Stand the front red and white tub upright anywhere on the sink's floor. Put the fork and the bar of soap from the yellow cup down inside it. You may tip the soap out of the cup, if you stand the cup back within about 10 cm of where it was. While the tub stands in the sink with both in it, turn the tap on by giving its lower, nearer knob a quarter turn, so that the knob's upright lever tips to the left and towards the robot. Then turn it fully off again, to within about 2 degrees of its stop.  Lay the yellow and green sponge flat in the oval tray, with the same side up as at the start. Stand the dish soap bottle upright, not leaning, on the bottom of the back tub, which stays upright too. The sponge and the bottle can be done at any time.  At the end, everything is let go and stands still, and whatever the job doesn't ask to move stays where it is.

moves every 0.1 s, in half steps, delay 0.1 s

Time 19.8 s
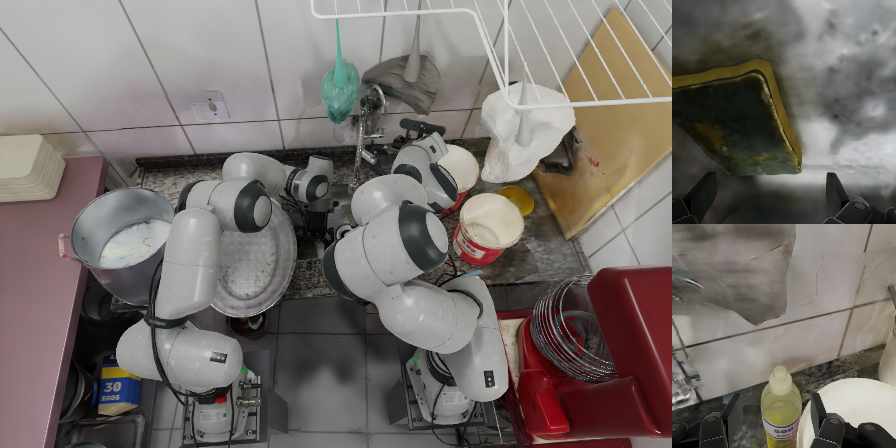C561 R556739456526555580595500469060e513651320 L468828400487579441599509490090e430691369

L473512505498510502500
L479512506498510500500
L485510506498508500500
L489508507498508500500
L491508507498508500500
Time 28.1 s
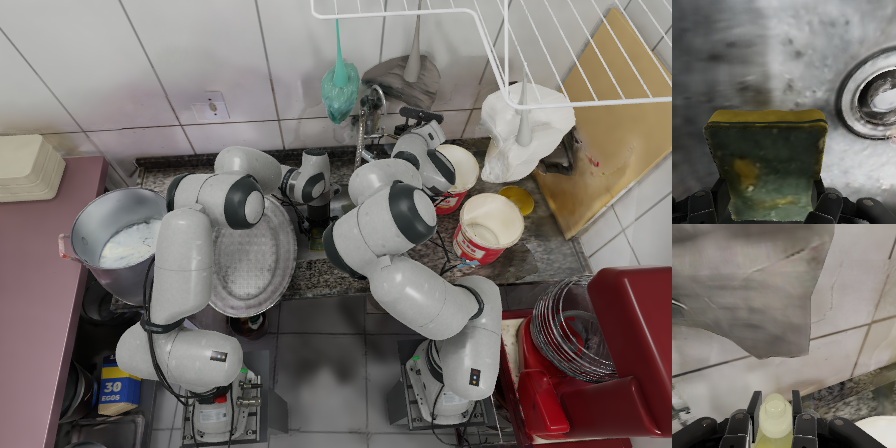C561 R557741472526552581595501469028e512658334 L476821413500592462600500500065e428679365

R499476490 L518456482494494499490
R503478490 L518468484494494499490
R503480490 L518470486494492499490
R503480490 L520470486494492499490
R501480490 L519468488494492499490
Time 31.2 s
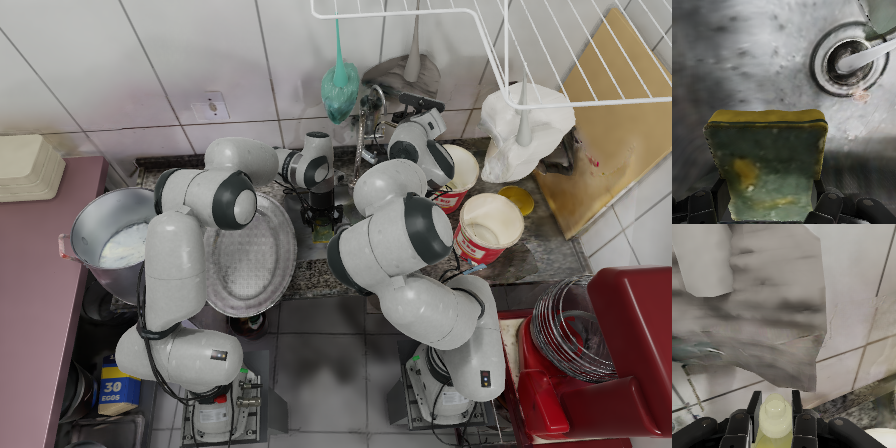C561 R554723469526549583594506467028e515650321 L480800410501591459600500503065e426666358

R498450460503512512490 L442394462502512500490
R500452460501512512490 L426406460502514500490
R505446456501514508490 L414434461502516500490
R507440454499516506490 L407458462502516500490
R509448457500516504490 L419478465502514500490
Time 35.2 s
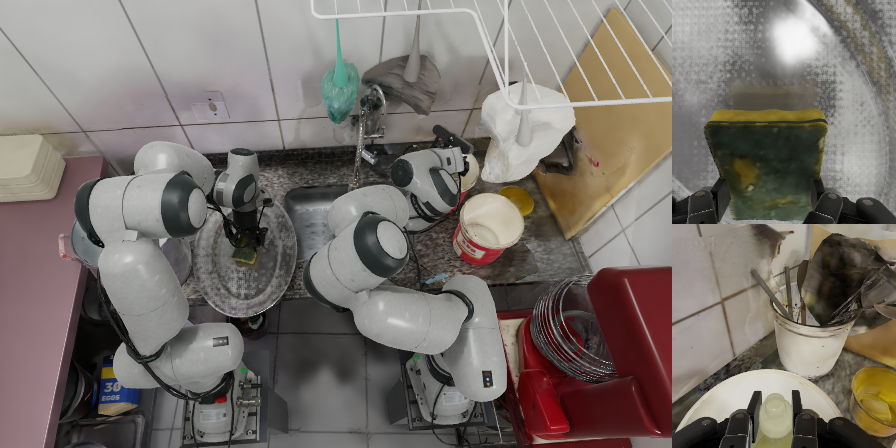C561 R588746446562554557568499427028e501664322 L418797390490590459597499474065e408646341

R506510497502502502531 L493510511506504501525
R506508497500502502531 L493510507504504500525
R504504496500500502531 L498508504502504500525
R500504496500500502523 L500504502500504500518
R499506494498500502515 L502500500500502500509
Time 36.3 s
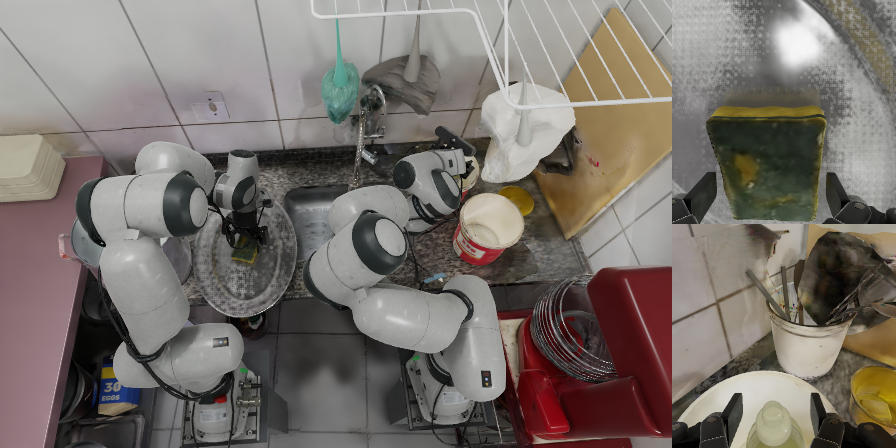C561 R590747445563554557567500426060e500665323 L417799392488591461596500472090e409647342

R496502498
R496502498
hold
hold
hold
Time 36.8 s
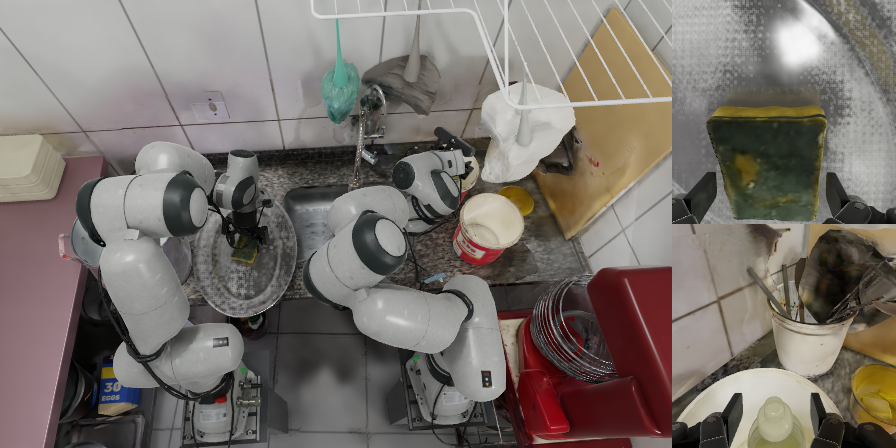C561 R589748445562554557567500426060e500665323 L417799392488591461596500472090e409647342

hold
hold
hold
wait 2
L510470505502502498500
L519442508506504499500
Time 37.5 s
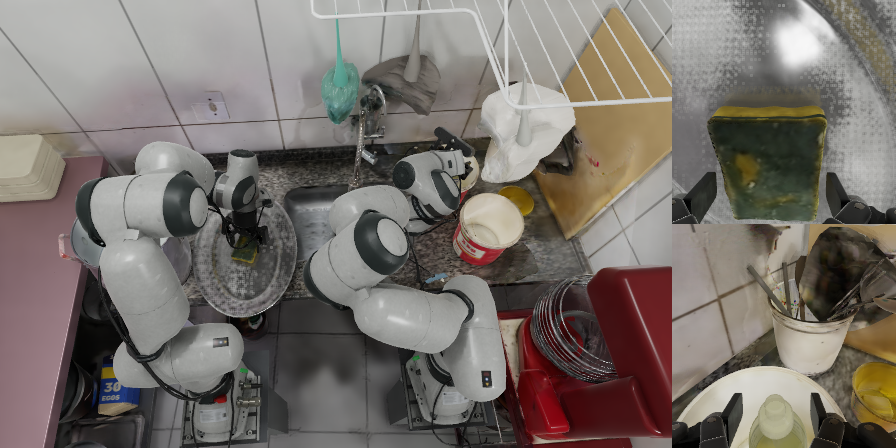C561 R589748445562555557567501426060e501664323 L417798392488591461596500472090e409646340

L527416511508506499500
L524428501506504501500
R491488487 L540434500510508501500
R481480474498502498500 L556448502514512501500
R470472463500504498500 L572452508518516500500
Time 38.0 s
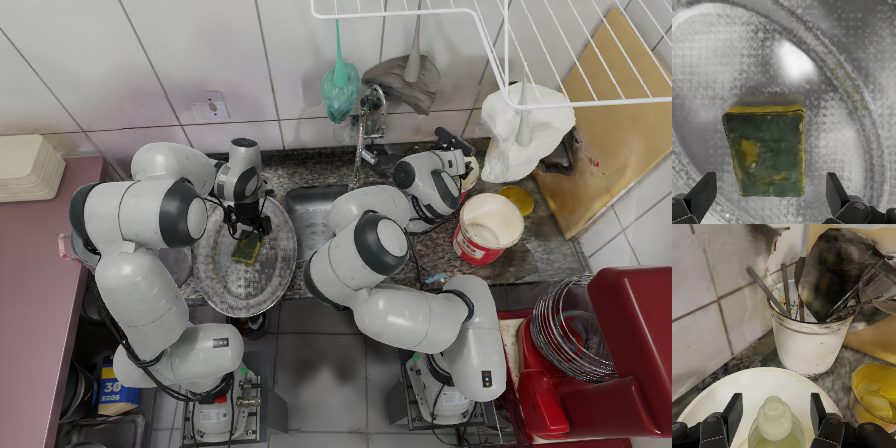C561 R589747444562554556567500426060e500664320 L422787397487594469595502468090e412641333

R467476450500508500500 L585466515524518501492
R470480441500512500500 L588476521530518501492
R480484440502514500500 L582486523530516501493
R492490443504518500500 L580498525530516501492
R504494446506520499500 L579506529532516501492
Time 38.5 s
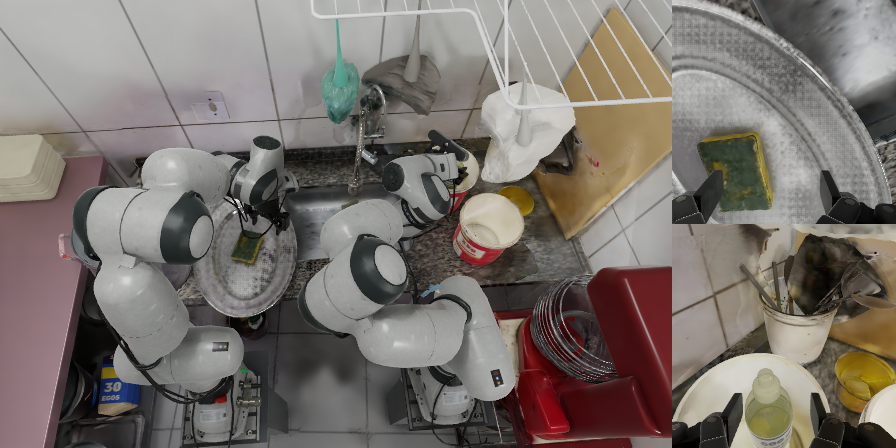C561 R583744435565556552563498423060e499662308 L439781403486598487589507456080e417638328

R511496451506522497500 L575510528530514501493
R519498454509524495500 L578520526530514499492
R523500454509524495500 L581526529528516497492
R522496462509522495500 L568530521523512496493
R525500456509524495495 L566540521519512494494
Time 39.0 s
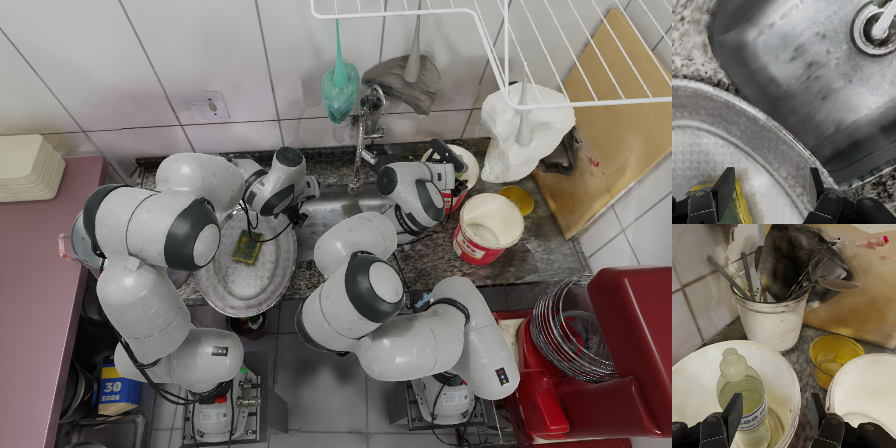C561 R585746426570557543553499415060e497664301 L454782409486599507583516446065e420639328

R525506450509528495495 L564550523519512492494
R529510439509532495493 L562562525517514490489
R528512429509536493500 L562570521515514488494
R525510420509538493495 L558578518512514485489
R523508416509538491500 L556580518510514485494
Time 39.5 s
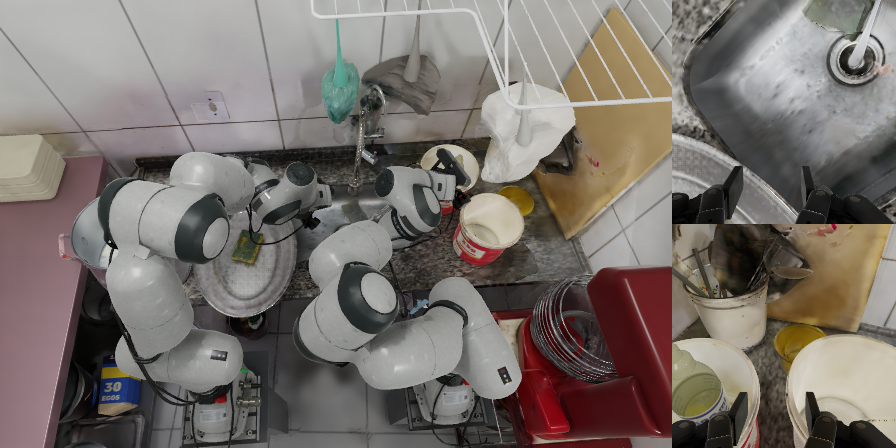C561 R589750414576558529536499407051e496667296 L464789413493598520577518439052e422642334

R517502413511538491494 L552592520508516483487
R515500413511536489500 L552600522506516481492
R511494435511528491500 L542588517504512482494
R512494439509526491500 L548592517502512482494
R517496437509526493500 L556592520502512480494
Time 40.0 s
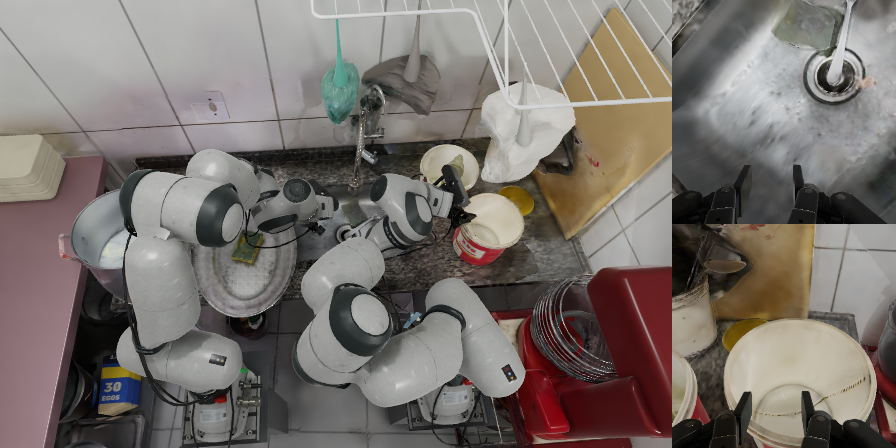C561 R591752399581557514517499401045e494671288 L470801415505597524571514431038e426650344

R515496451509522493500 L552578518502510484495
R517496454509522493500 L564578521500508484500
R517498456509522495500 L576578524500508482500
R517498456509522495500 L582574527500510482500
R517500456509520495500 L589572530500510482500
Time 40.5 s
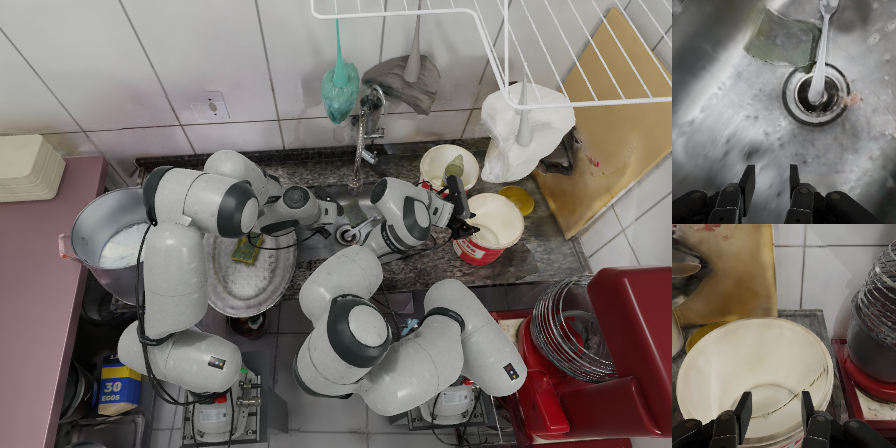C561 R593754389582557503504500400045e494672285 L480811419516596525566508426033e430660353

R517500458509520495500 L595568532498508484500
R516500461508518497500 L597562532498508484500
R515496471507514495500 L584552527497506486500
R514496477507512495500e487530491 L570544525497504488500
R512494483507512495500 L558536522497502490500
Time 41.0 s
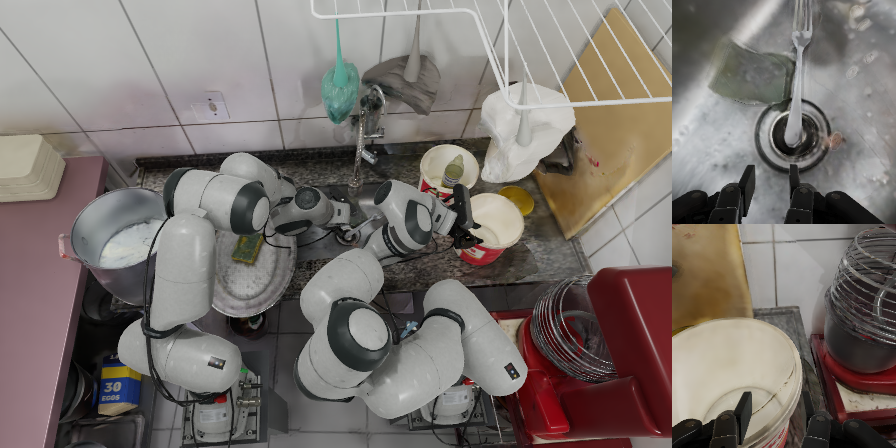C561 R595756381582557496495500400045e494672283 L494818423524594524562504422033e432670359

R512494485507510495500 L552530520497500492500
R511492489507508495500 L545528515497500494500
R511492491507508495500 L539528512494500495500
R511492491507508495500 L533528510494498495500
R509492493507506495500 L529526507494498495500
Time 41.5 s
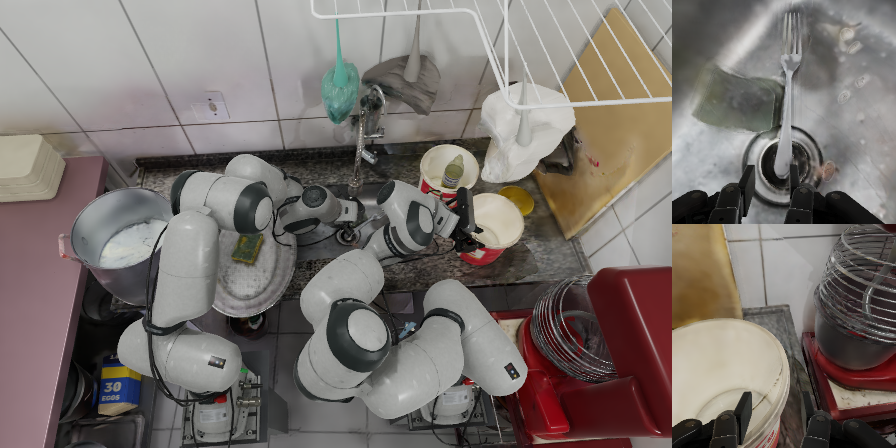C561 R596756379581558492491500400045e494673283 L501820426527593524561503421033e433675362

R509492495507506495500 L525526507494498495500
R509492495507506495500 L526526505494498497500
R509492495507506495500e485532492 L524524505494498497500
R506492497507506495500e485532492 L520524502
R506490501507504493500 L514522499
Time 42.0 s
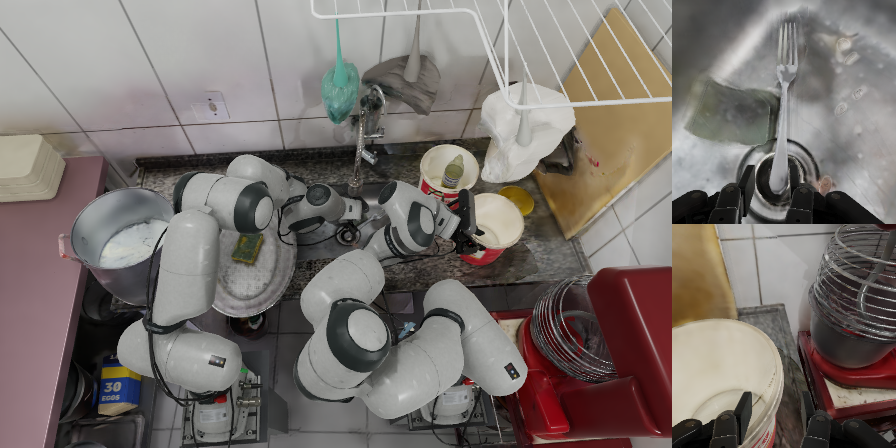C561 R596757377580559491488501401045e494673283 L505820428528593524561502421033e433678363

R508488503505502492500 L508522499
R508488503505502492500 L506522497
R506490503505502492500 L506520497
R506490503505502492500 L506520497
R504492502503500494500 L506518497
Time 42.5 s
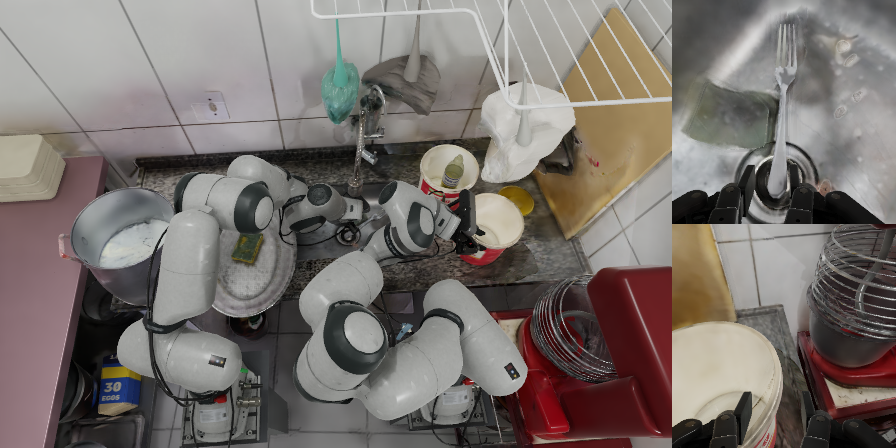C561 R597756377581558491487502401045e493675283 L505822428528593523561501421033e433679364

R504494502 L504514498
L502508500
hold
R496504500
R496504500 L500496500
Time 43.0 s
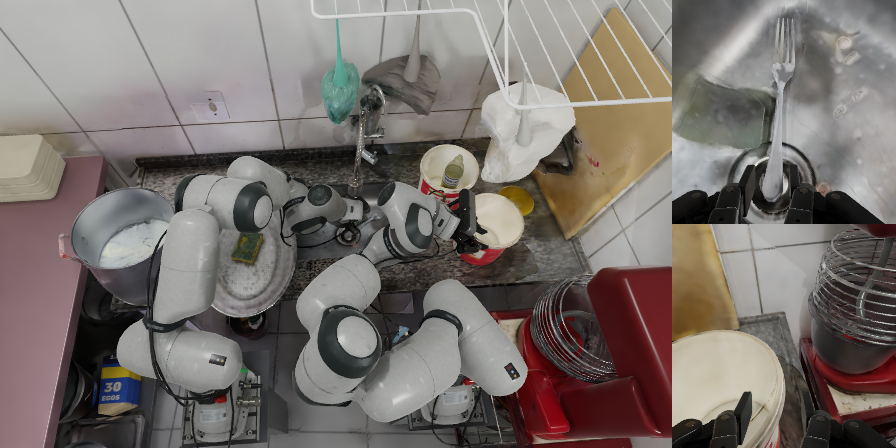C561 R598755378583555492488504401045e492678282 L506824427529593522562499422033e432681365

R496504500 L500496500
R496504500 L498496498
R496504500 L498496498
R496504500 L498498498
R498504500 L498498498
R498504500 L498498498
R498504500 L498498498
L498498498
L498498498
L498498498
L498498498
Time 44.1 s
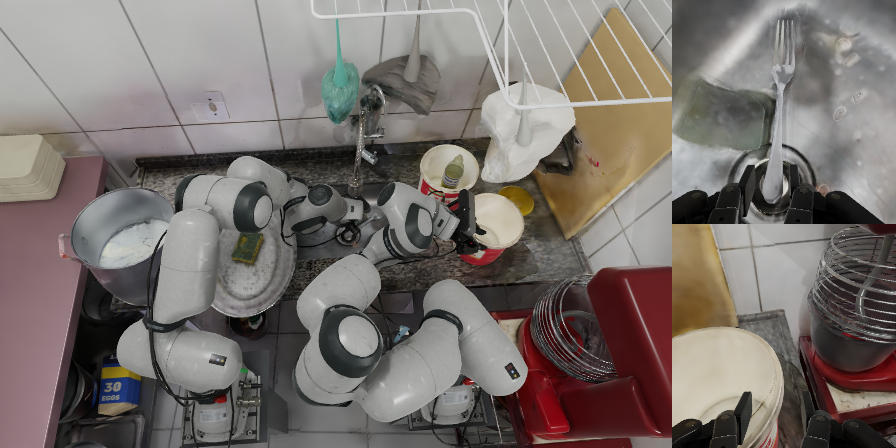C561 R597756377582556491488503401045e492677283 L506824428529593522562499421033e433681365

L498498498
L498498498
L498498498
L498498498
R522514500 L500516502502494500500
R542528498 L503536506502488500500
R559540496 L509554509502486498500
R567548495 L521562514503486494500
R561546496 L526566517503490492500
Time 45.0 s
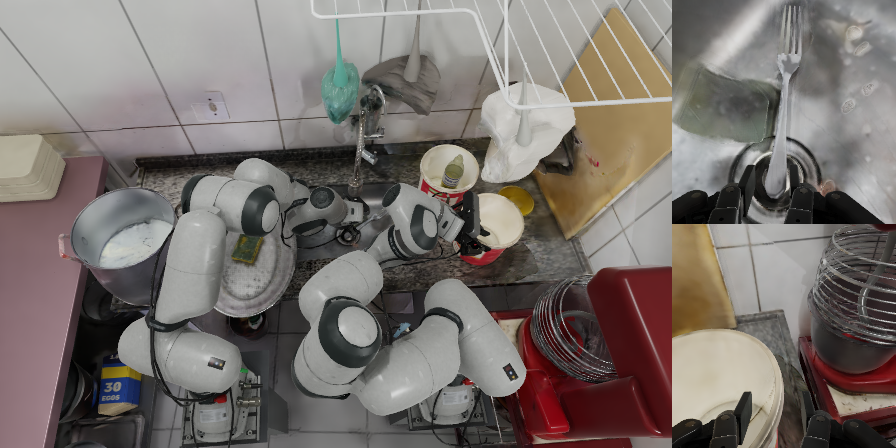C561 R603759377582556491487503401045e492676287 L505828427525594523565502424033e437683364

R553542498 L528568521501492490500
R532530499 L524554521501494490500
R518520500 L520540520501494490500
R508512503 L518526518503494490500
R504508502 L516518516503496490500
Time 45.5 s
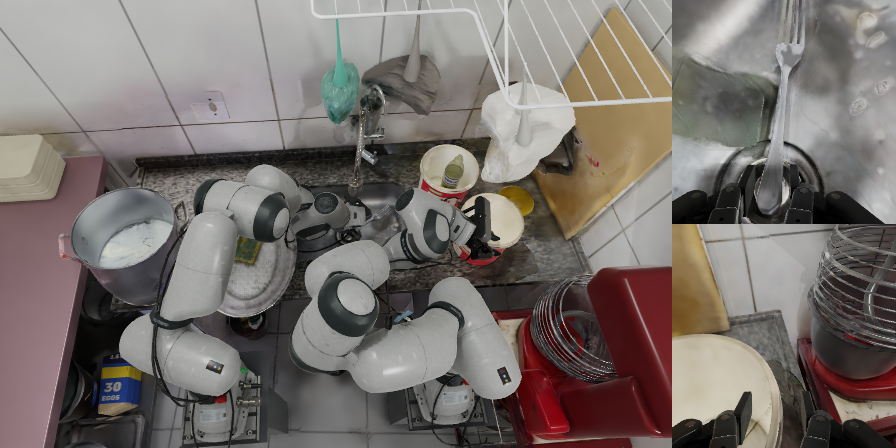C561 R609763376582557490485503401045e491675296 L506834428524594524566502425033e440688364

R504508502502496500460 L517516514503496492468
R506506501500498500460 L517516510501496492468
R506504499500498500460 L513516507501496492470
R504502500500500500467 L510514505501498494480
R502500500500500500476 L506514503500500498483
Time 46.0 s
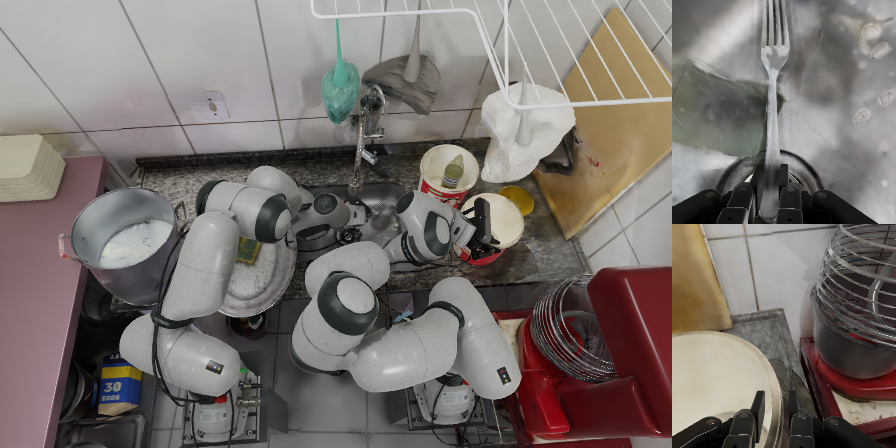C561 R609764376582557491487504401014e491675297 L507834430527593525568500426017e441689365

R500500500500500500486 L506514499500500500483
R500500500500500500486 L506514497500500500483
R500500500500500500486 L506514497
L506514497
L506514497
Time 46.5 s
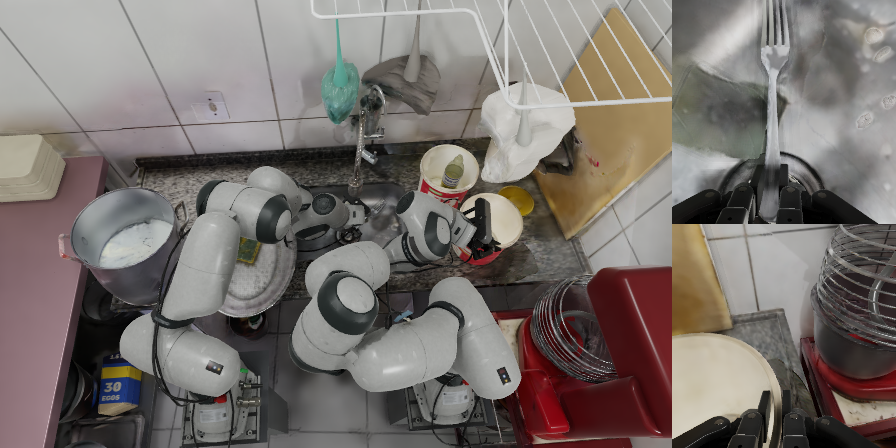C561 R609764376582557491487504401013e491675296 L507834430528593526568500427017e441690365

L507514495
L507514495
R496490500 L503494492
R494482497 L499480490
R490476497 L497466488
R490474497e497512468 L495464487
R477464490e498516441 L484444480
R468454483 L471426471
R474454483 L469430471
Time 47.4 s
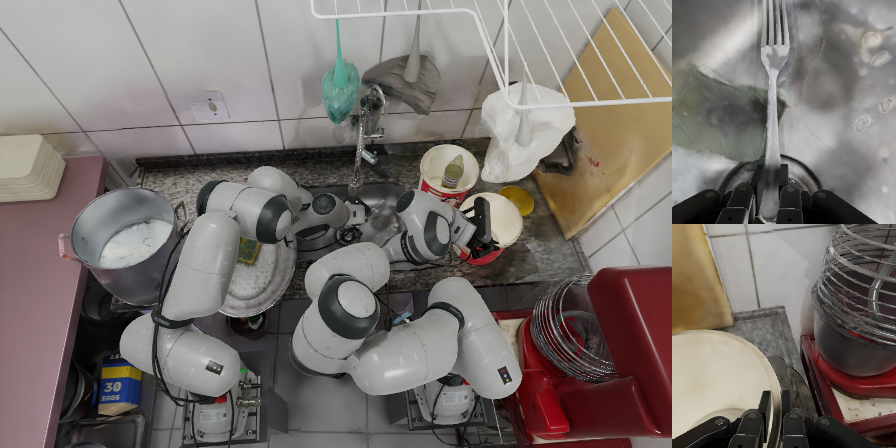C561 R607763376581558491487503401013e491675294 L508833430529592526568500427017e441689364

R483462488 L469440471
R495470489 L469452475
R503474490501504494490 L470464477
R505474492500504496490 L472470479
R503476494 L474472479
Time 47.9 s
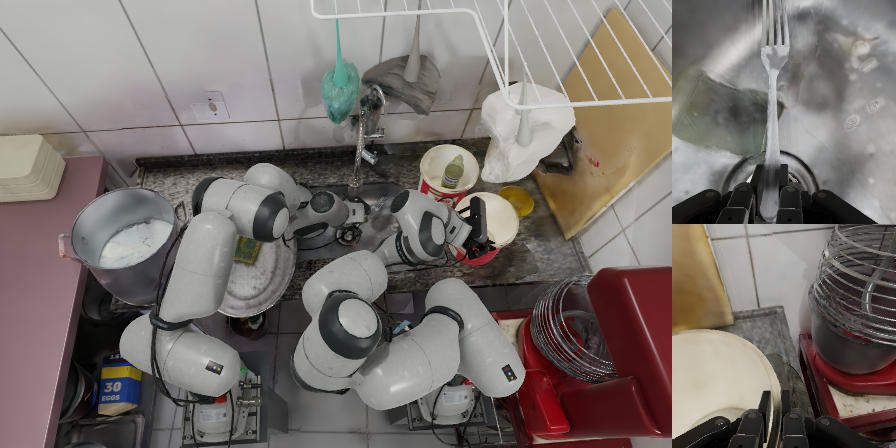C561 R604761375581558492488503401013e492676287 L507828429528592526568500427017e440684363

R500478496 L478472482
R498484498 L484476482
R498490500 L492486485
R500496500 L497496486
L501504490
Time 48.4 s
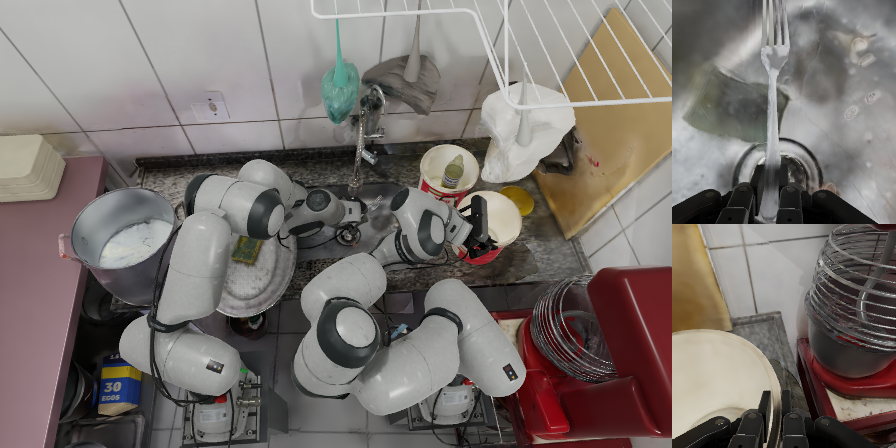C561 R604758375582557492487504401013e491677285 L503824427528593526568501426017e439680362

L502508496
L504508502
L501506506
L501506508
L501506508
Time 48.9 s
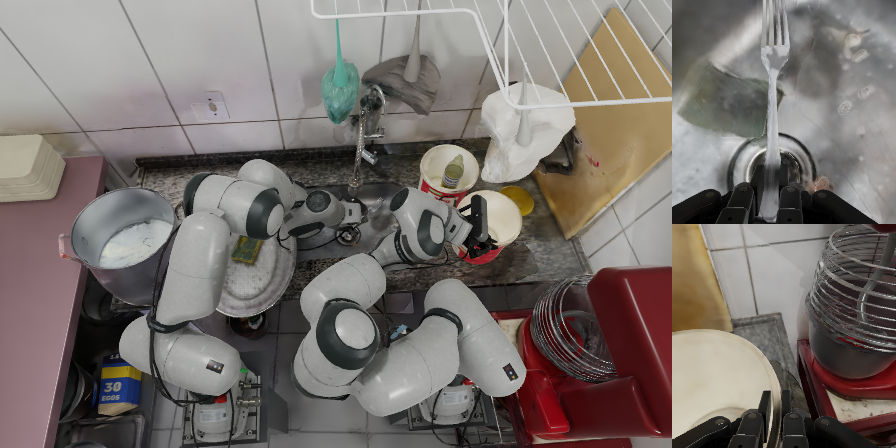C561 R604757375582557492487504401013e491678285 L503824426528593525568500426017e438679362

L503506508
L505506507
L505504507
L505506507
L504506504
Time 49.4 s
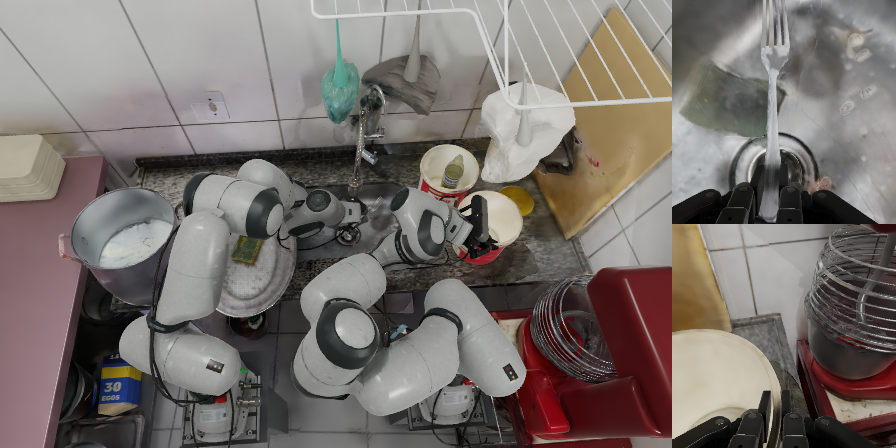C561 R605757374582557491487504401013e491678285 L503824426527593525568500426017e438679362

R498504502 L504506502
R498504504 L502504500
R498504504
R498502504
R498502504
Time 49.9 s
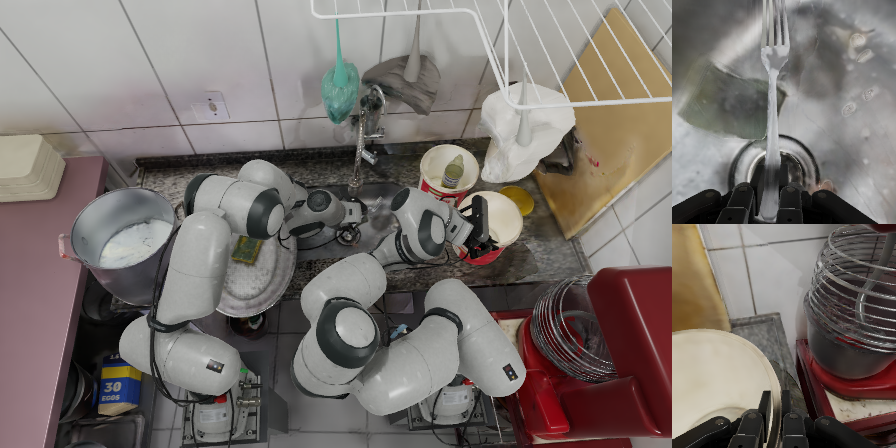C561 R605758374582557491487503401013e491678286 L504825427527593525568500426017e438680362

R498500504
R500500504
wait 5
L476494483496498500490
L451488465492494501490
L438486457490494501490
L421470447486488503490
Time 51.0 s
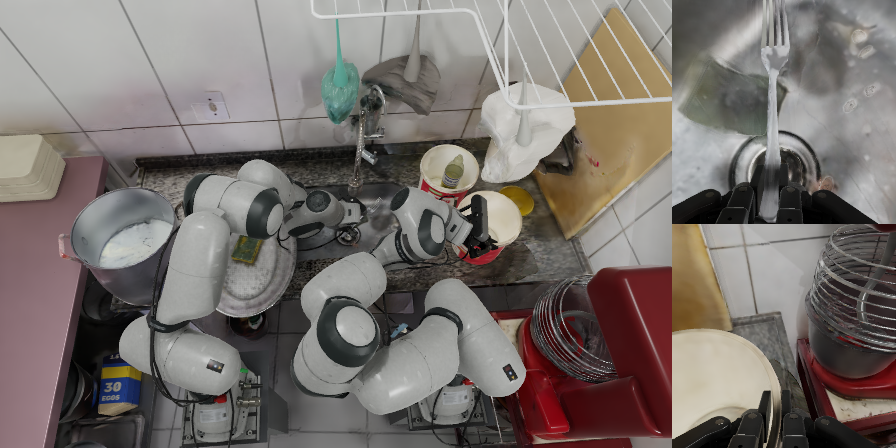C561 R605758375582557491487503401013e491677286 L501826425526593524569499427017e436678362

L413456445485486504490
L408446440483484506490
L404434442483480510490
Re494512497 L405424444483476512490
Re494514497 L425432452485482510490
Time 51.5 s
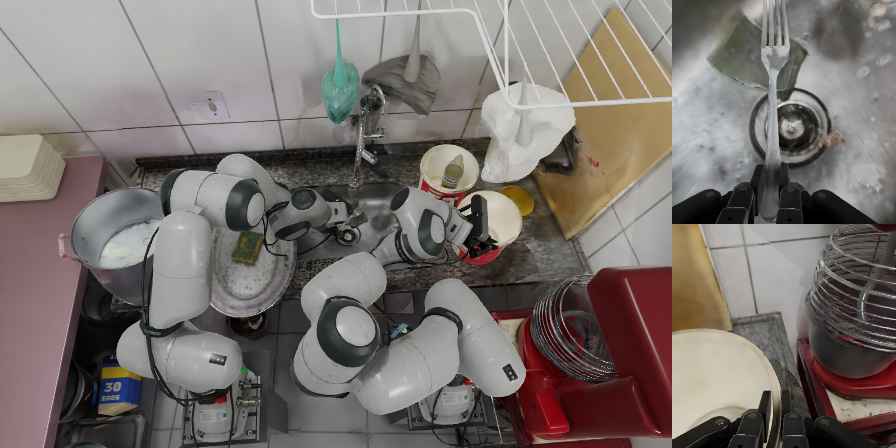C561 R605758375582557491487503401013e491677286 L488820419523596519576494436017e427670360

L430428456485482512490
L434426459485480512490
L433416465484476514490
L431406471484474516490
R502494500 L430398477484474516490
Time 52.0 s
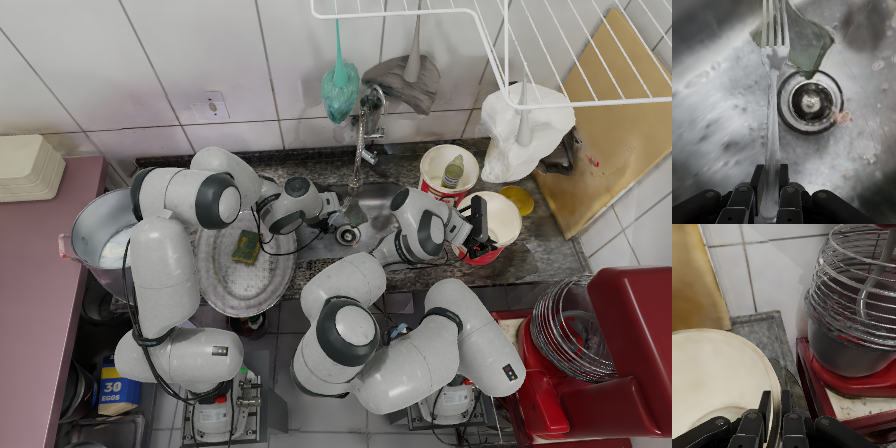C561 R604759374581558491487504401013e491678286 L479808416515598513586494449017e419659353

R502494500 L432394481484474518490
R502494500 L438404481486476517490
R502496500 L436410481486476515490
Re494516495 L432414481484474514490
Re494516495 L426418480485474512490
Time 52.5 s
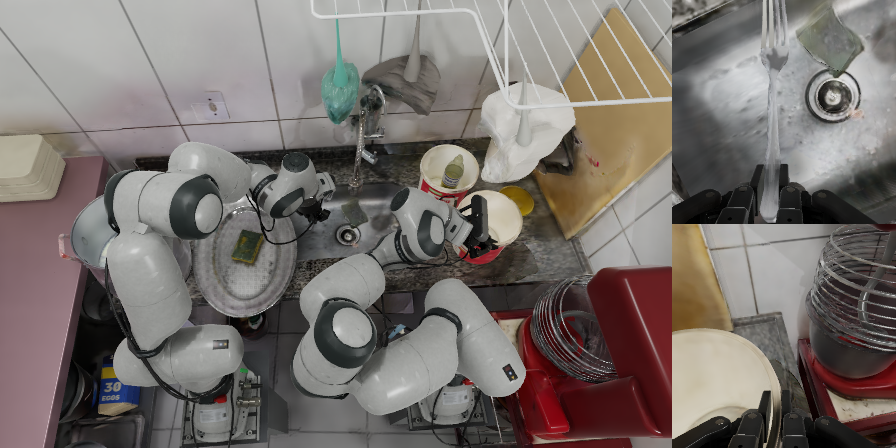C561 R605758375582557492487504401013e490679285 L471791417505600507594497465017e415648343

L416422481483474512490
L411424483483474510490
R498500496 L409426484483474508490
R496502498 L431444487487482507490
R496502498 L431448487487484505490
